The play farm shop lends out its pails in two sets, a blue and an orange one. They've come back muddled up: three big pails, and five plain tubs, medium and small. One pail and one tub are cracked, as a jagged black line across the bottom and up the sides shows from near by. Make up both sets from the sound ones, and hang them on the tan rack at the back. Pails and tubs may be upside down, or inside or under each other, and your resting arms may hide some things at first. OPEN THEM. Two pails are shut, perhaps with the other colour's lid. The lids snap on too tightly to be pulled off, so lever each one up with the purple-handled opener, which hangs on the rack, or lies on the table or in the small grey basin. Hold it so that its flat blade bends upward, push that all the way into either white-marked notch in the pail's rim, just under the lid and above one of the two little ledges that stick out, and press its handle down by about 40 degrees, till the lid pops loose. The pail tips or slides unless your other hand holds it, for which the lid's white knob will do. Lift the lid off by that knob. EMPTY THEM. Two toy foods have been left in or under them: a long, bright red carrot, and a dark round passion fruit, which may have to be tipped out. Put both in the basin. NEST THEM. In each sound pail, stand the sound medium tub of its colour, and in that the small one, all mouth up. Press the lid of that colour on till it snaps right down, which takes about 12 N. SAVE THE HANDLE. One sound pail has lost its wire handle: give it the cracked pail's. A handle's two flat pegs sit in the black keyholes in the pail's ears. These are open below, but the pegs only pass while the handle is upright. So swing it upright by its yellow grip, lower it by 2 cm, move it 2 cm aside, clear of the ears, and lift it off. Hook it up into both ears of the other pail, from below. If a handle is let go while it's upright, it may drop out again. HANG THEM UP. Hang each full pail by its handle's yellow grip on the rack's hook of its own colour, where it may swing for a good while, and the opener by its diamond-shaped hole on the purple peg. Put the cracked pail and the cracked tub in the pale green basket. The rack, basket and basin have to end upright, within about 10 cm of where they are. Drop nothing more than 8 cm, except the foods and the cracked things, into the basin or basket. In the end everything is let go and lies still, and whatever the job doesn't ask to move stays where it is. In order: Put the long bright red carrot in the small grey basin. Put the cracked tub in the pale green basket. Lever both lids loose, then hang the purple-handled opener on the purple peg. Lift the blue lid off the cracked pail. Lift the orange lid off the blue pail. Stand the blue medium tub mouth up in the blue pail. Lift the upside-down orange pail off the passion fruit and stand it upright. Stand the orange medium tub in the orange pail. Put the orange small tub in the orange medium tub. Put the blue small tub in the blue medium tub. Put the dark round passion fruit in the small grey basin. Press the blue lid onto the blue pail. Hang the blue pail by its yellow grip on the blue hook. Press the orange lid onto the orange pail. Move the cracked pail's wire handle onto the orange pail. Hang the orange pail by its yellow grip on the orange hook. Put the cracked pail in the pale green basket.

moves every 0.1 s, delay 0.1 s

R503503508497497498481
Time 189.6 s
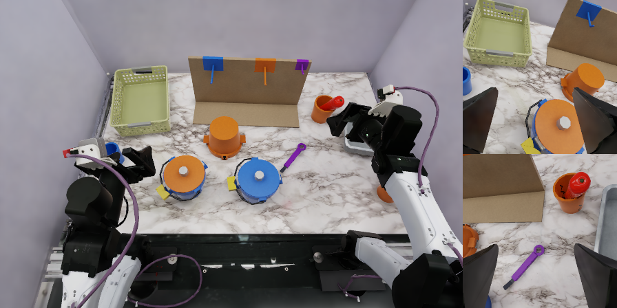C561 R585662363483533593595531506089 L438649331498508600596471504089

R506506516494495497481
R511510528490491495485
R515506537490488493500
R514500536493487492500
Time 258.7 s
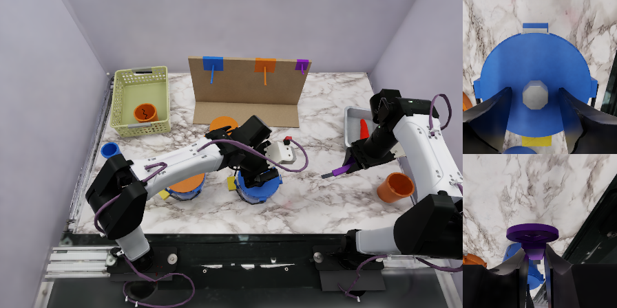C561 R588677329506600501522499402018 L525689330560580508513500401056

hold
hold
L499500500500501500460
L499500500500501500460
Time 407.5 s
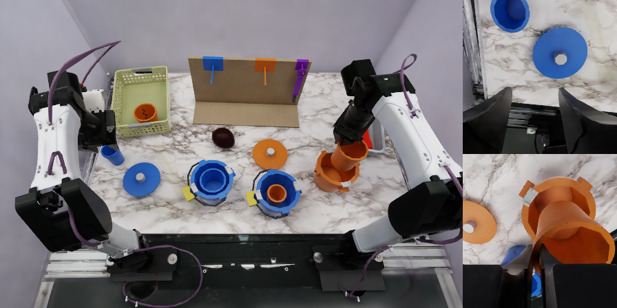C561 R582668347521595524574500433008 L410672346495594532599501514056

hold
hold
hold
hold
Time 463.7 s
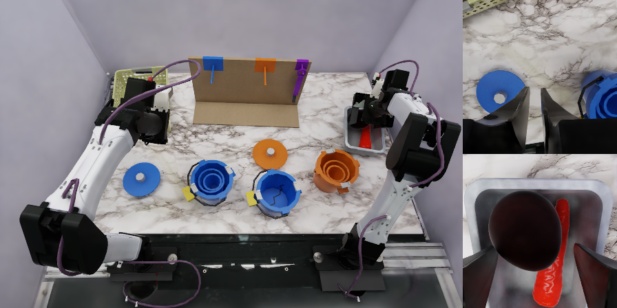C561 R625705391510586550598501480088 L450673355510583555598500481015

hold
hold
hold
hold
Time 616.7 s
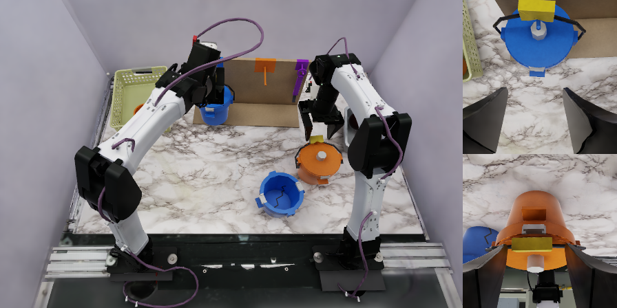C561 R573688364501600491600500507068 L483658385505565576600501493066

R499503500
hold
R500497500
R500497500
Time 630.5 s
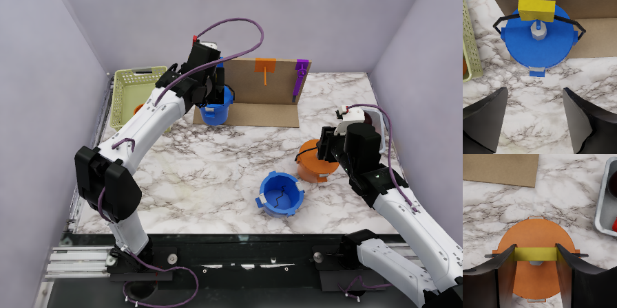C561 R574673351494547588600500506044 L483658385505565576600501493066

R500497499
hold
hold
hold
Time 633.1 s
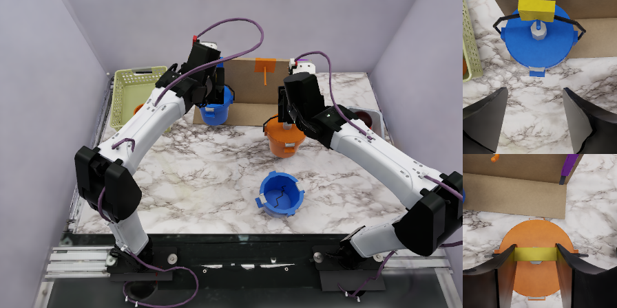C561 R544660374500553585600495503044 L483658385505565576600501493066

R472479533508506505490
R470480534508507505490
R473483530507507505490
R476485528506507504490
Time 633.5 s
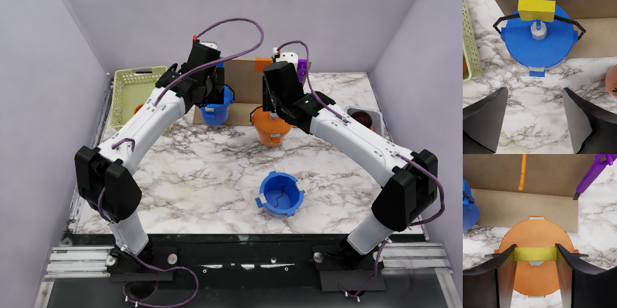C561 R535658382502551586600495501044 L483658385505565576600501493066

R485486520506505504490
R495488519505505504490
R502489518505504504490
R503487520506504504490
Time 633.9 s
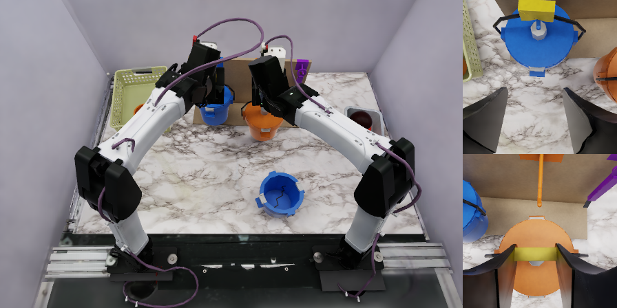C561 R529659388503552586600495499044 L483658385505565576600501493066

R502488521506504504490
R504488521506504504490
R504486521507503505490
R505485520507503505490
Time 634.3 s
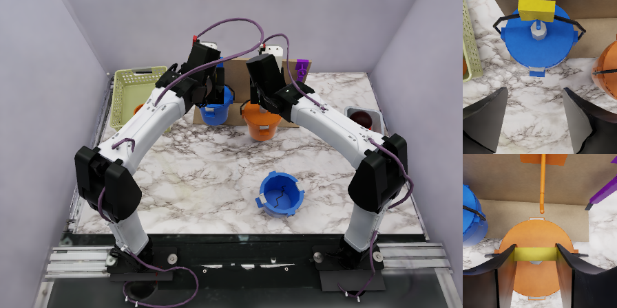C561 R529661391504552585600495498044 L483658385505565576600501493066

R504484518507502505490
R502484519507502505490
R500484520507501505490
R499483519508501505490
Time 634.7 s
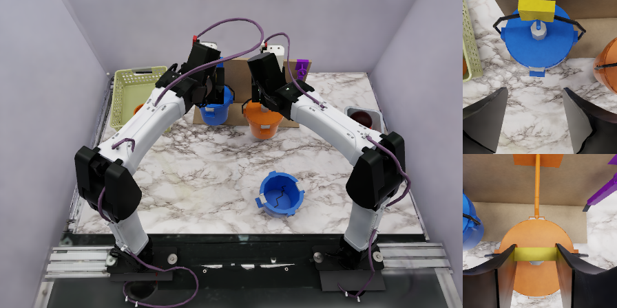C561 R530662393506552585600494497044 L483658385505565576600501493066

R500483516508501505490
R500482514508501505490
R500481513508501505490
R500481513507501505490
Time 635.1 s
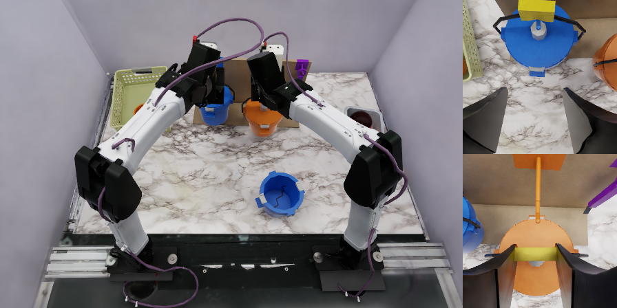C561 R530662394506552585600494497044 L483658385505565576600501493066

R500482512507501505490
R500482512507501505490
R499486509506500504490
R498489506504500503490
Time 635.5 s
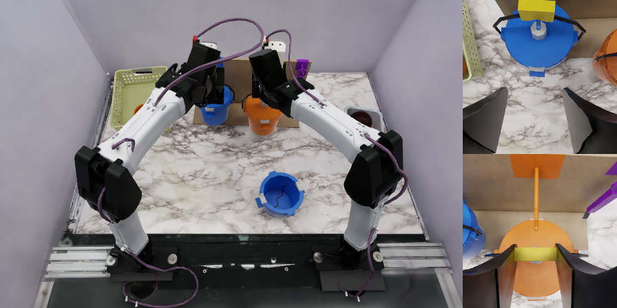C561 R531660396506549587600497495044 L483658385505565576600501493066

R497493502502499502490
R498496500
R499499499
R500501498
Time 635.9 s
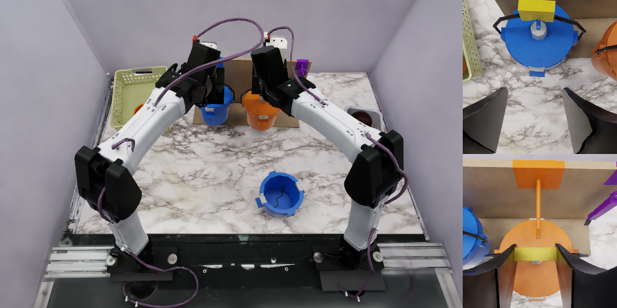C561 R530658397504547588600499496044 L483658385505565576600501493066

R500501498
R501501498
R501500498
R501500498
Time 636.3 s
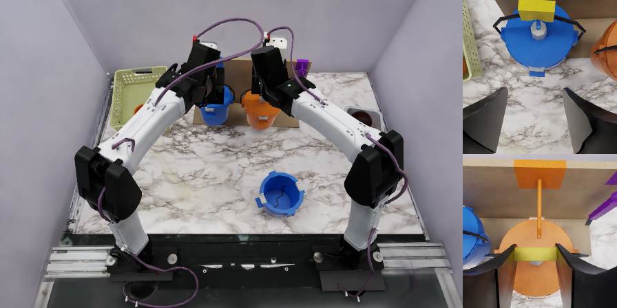C561 R530658397504547588600499496044 L483658385505565576600501493066

R501501498
R501501498
R501501498
R501501498
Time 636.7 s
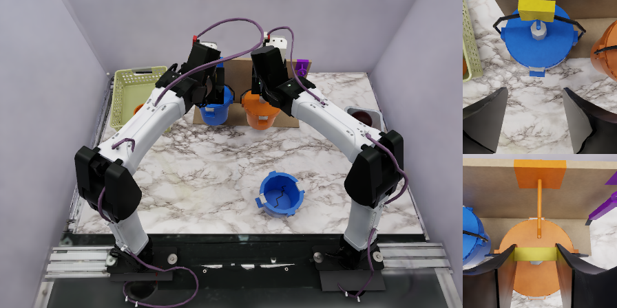C561 R530658397504547588600499496044 L483658385505565576600501493066

hold
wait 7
R501497502500501500490
R502495504500502500490
R503494511
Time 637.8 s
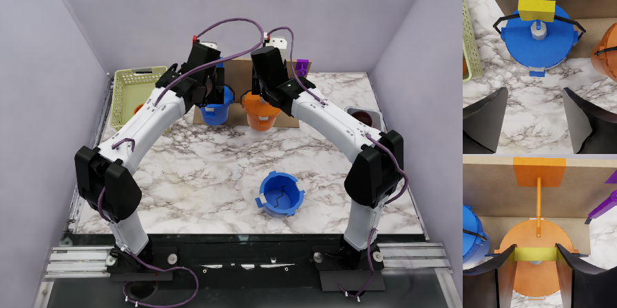C561 R530658397504548588600498496044 L483658385505565576600501493066

R503493518
R503497524
R502507527
R501518524
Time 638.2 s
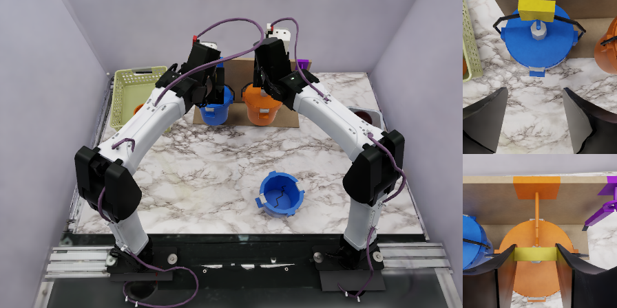C561 R531652401505545589600501494044 L483658385505565576600501493066

R499522521497500498490
R499522515
R498520512
R497515510
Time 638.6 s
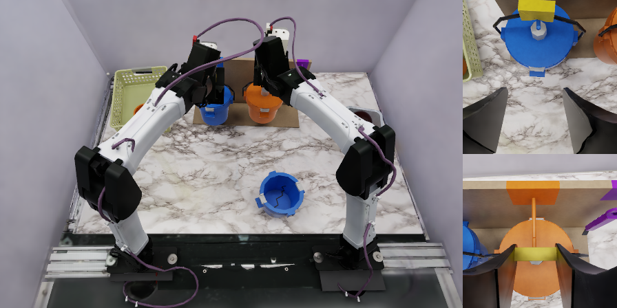C561 R532657405506547588600499493044 L483658385505565576600501493066

R497516509
R498519509
R498522509
R499525508
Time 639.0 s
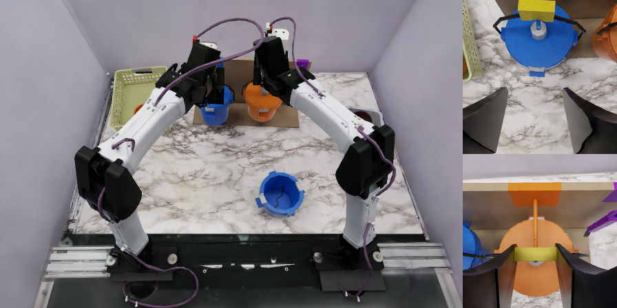C561 R531657405505546589600500494044 L483658385505565576600501493066

R499524508
R499522508
R499519508
R499517508
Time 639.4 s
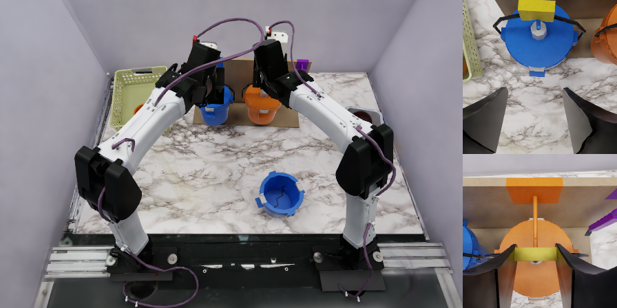C561 R531659405505547588600500494044 L483658385505565576600501493066

R499517507
R499517507
R499517507
R499517506
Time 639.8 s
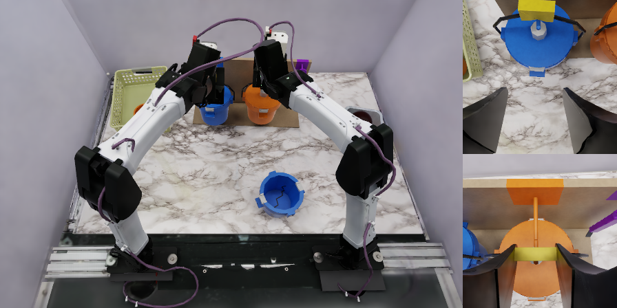C561 R531660406505546589600500494044 L483658385505565576600501493066

R500514504
R500507503
R500506502
R500506501
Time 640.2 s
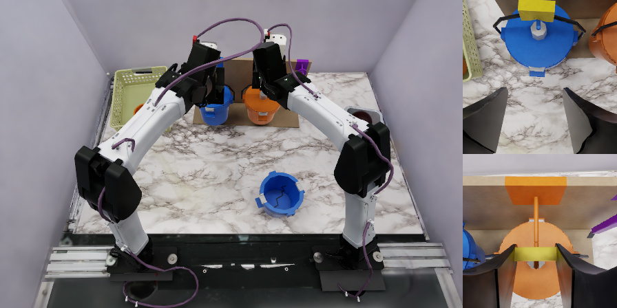C561 R531662407505546588600499494044 L483658385505565576600501493066

R500505501
R500505500
R500504499
R500503499
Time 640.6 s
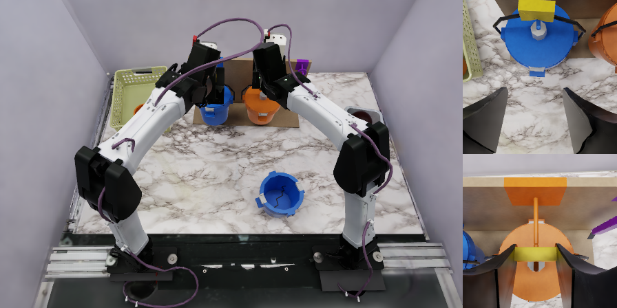C561 R531663408506546589600500494044 L483658385505565576600501493066

R500503498
R500503498
R500503498
R500503498
R500503498
R500503498
R500503498
R500503498
R500503498
R500502498
R500502498
R500502498499500499523
R500502498499500499523
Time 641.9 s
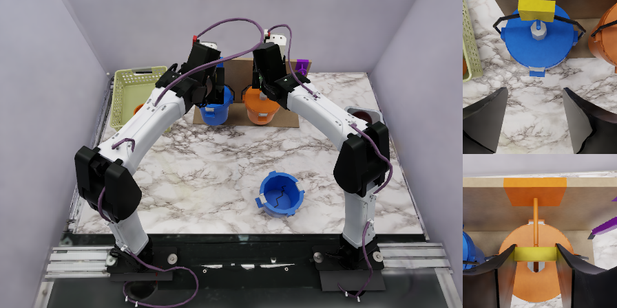C561 R531663408506546589600500494044 L483658385505565576600501493066

R500502498499500499522
hold
hold
hold
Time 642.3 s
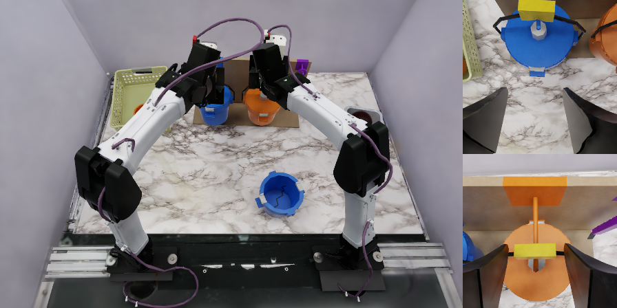C561 R531663407506546588600500494065 L483658385505565576600501493066

hold
hold
hold
hold
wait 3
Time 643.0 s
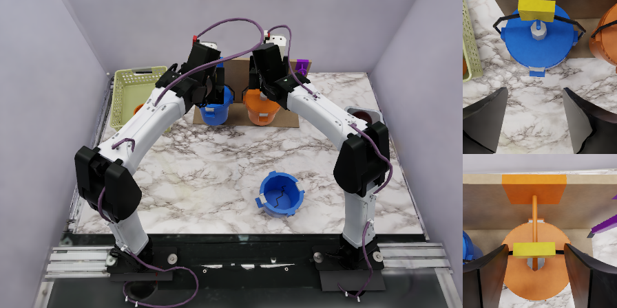C561 R531664407506547588600499494065 L483658385505565576600501493066

hold
hold
R500497493 L509503491500501500473
R499496486 L518506483500503500473
R499494477 L528510473500505500479
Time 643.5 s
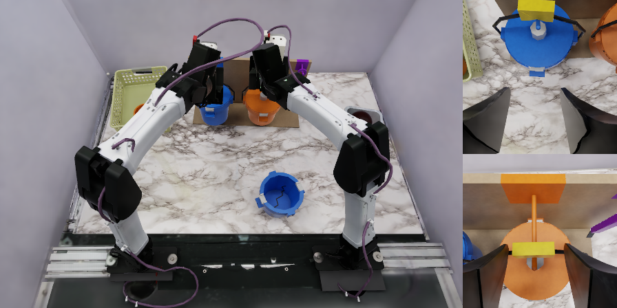C561 R532665407507548588600498493065 L484660384505566575600501492041

R497488470 L533509467501505499500
R498481465 L533502467503504498500
R499474474504500503500 L521494479505501497500
R507470475504501504500 L520494480505500496500
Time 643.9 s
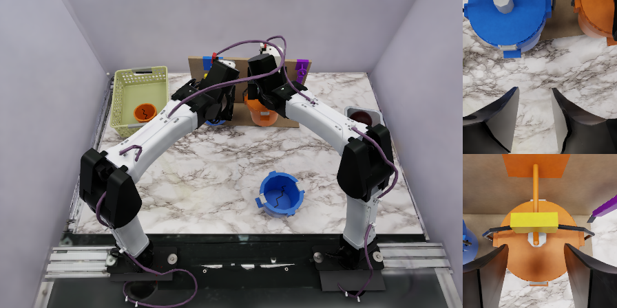C561 R531668400507550586600495495065 L494665374510568572599503483039

R513473475502501504500 L520498479505500497500
R519479469499500503500 L526503473504501497500
R515481475499500503500 L523501478503502498500
R521483476497499503500 L523500478503501497500
